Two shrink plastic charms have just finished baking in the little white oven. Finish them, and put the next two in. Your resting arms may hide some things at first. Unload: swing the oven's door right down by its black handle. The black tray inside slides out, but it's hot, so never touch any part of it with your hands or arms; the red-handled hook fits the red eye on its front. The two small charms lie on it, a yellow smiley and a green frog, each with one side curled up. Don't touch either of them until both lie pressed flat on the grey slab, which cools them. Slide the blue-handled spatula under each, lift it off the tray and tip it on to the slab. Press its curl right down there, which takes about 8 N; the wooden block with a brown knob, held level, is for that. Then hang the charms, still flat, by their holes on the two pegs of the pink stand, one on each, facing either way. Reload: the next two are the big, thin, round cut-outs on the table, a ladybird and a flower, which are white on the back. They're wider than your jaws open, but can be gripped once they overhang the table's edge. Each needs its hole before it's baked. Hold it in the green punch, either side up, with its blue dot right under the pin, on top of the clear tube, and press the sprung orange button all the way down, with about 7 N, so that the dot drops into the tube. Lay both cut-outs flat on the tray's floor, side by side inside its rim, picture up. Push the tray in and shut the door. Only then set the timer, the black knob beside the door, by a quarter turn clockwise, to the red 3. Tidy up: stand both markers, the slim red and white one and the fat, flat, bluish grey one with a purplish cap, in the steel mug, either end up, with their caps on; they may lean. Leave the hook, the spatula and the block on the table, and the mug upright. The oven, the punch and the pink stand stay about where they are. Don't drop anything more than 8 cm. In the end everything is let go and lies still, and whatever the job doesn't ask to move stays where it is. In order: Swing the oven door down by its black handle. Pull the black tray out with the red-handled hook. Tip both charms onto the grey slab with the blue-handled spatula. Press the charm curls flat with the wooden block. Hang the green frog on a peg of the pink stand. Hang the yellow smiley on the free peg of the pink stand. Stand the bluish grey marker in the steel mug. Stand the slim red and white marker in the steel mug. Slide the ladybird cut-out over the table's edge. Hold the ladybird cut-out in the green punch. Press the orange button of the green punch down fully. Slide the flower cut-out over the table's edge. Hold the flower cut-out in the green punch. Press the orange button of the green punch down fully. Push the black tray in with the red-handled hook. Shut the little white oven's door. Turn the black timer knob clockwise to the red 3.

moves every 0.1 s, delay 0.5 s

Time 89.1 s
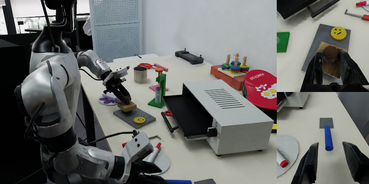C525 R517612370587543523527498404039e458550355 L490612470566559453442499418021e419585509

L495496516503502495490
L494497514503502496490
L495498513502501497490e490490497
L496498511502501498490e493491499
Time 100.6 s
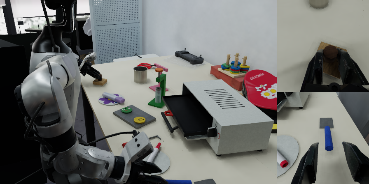C525 R517612370587543523527498404039e458550355 L453619549583556500500500400021e401581504

L500499500500500500524
L501499500500501500519
hold
hold
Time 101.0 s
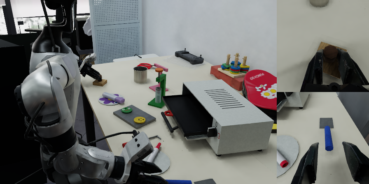C525 R517612370587543523527498404039e458550355 L453621550583556500500500400021e402582504

hold
hold
hold
hold
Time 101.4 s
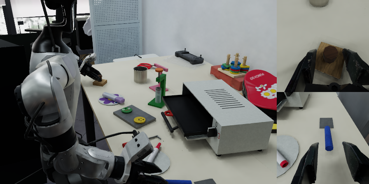C525 R517612370587543523527498404039e458550355 L453621550583556500500500400044e402582504

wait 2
L492490500
L485480500
L481472500
L483469500
L491477498499507501512
L498484496498515504512
L502493491497518507507
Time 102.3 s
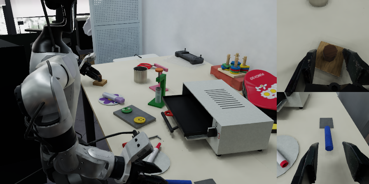C525 R517612370587543523527498404039e458550355 L451619549582557499499500400044e401580504

L499502485495518510500
L504505477493519510500
L509505473492520509500
L513507468492520509500
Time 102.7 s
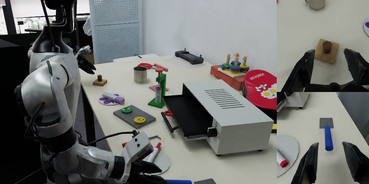C525 R517612370587543523527498404039e458550355 L446610549581558494493500400052e398575504

L516508465492519508500e508491506
L511506475494512506500e505490504
L514504475495511503500
L517506471495512502500
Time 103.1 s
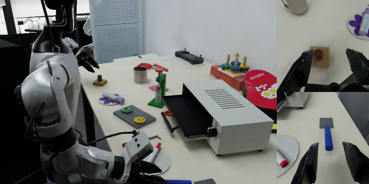C525 R517612370587543523527498404039e458550355 L449608543573563472470493405056e404572509

L518505471496513502500
L519505470498512502500
L520505468500513502500e506492503
L521505465501514501500e508491504
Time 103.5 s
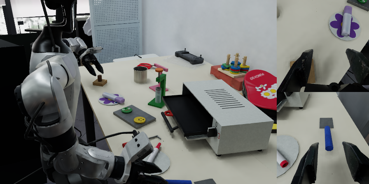C525 R517612370587543523527498404039e458550355 L454610533559566453451483414056e407570511

L515503476500509500500
L515504476501508500500
L518504473504509500500
L520505470506511500500
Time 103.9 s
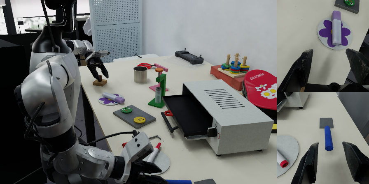C525 R517612370587543523527498404039e458550355 L459611524551564443441479422056e408570511

L519506469509512500500
L519506468511512500500
L517506470510511501500
L517506470512511501500
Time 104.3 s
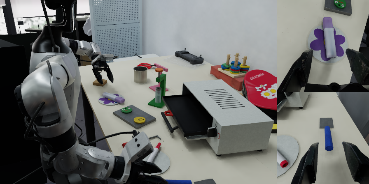C525 R517612370587543523527498404039e458550355 L466612513541566437429479432056e411567513

L518506469513511501500
L514506473512509501500
L513505474512508501500
L513504474512508501500
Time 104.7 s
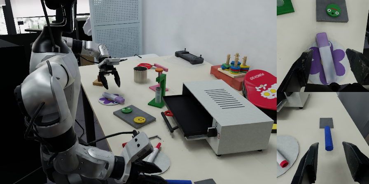C525 R517612370587543523527498404039e458550355 L474613501532571437419486442056e414568514

L514502475512508501500
L509503484510504501500
L507502488507503501500
L508500489505502500500
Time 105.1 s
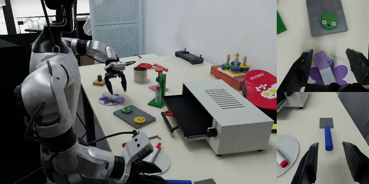C525 R517612370587543523527498404039e458550355 L480614490524579443412493452056e421570515

L510497489504503499500
L508498491504502498500
L508497493504502498500
L508497493503502498500
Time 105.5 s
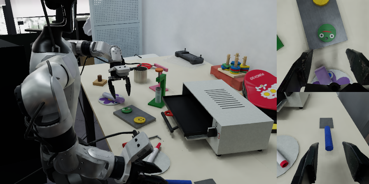C525 R517612370587543523527498404039e458550355 L483614481518585451408496460056e430572515

L509496494503502498500
L508497493503502498500
L507496494503502498500
L506497496502501498500
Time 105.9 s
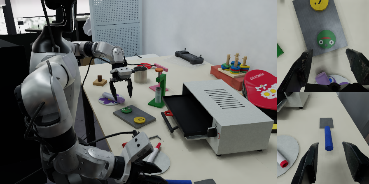C525 R517612370587543523527498404039e458550355 L485614478516587453407497462056e435573514

L506497499502500497500
L506497499501500497500
L506496500501501497500
L506496500501501497500
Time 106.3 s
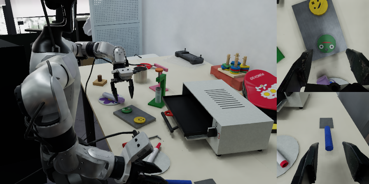C525 R517612370587543523527498404039e458550355 L486614475515588455407497464056e438574514

L507497500501500496500
L505498500
L503498500
L502498500
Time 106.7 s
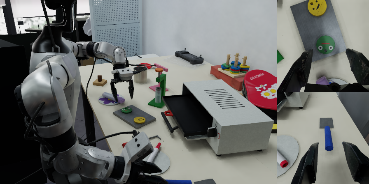C525 R517612370587543523527498404039e458550355 L486614475514588455407497465056e439574513

hold
hold
hold
L501509498
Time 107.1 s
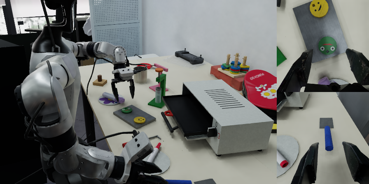C525 R517612370587543523527498404039e458550355 L487613474515588456406499465056e439574513

L502517496
L501516497
L501515498
L500515498
L499515498
L499512499
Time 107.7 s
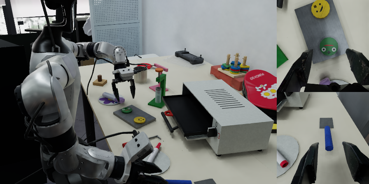C525 R517612370587543523527498404039e458550355 L488613474517588456406500465056e439574513

L499509499
L499509498
L499509498
L499510498
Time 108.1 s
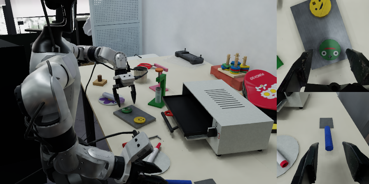C525 R517612370587543523527498404039e458550355 L488619473517588456406500465056e440577512

L499510498
L498507499
L498504499
L497503500
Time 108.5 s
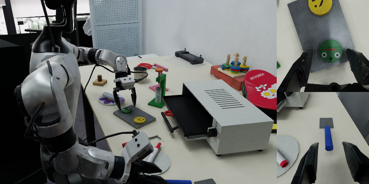C525 R517612370587543523527498404039e458550355 L489622473517588456406500465056e440579511

L498503500
L498502500500500501495
L498502500500500501495
L498502500500500501494
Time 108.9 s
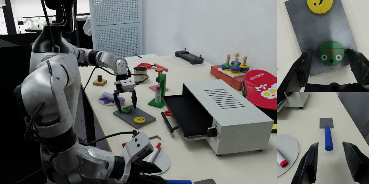C525 R517612370587543523527498404039e458550355 L489624472517588456407500465056e440580511

L498501499500500501494
L499501500500500500494
L499501500500500500494
L499501500500500500494
L500501501500500500494
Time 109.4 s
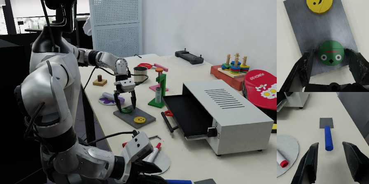C525 R517612370587543523527498404039e458550355 L489624472517588456406500465052e440580511

L500501501500500500494
L500501501500500500495
L500501501500499501495
L500501501500499501507
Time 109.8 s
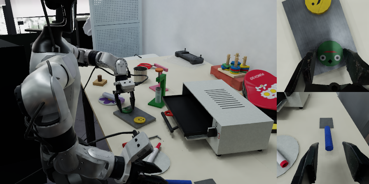C525 R517612370587543523527498404039e458550355 L488624472516588456406500465044e440580511

hold
hold
hold
L501489503506503497500
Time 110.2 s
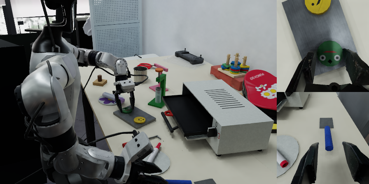C525 R517612370587543523527498404039e458550355 L488624472516588455406500466043e440580511

L503478507512506493500
L505472510515510489500
L506475511515511489500
L508480513515511490500
L509482513516511490500
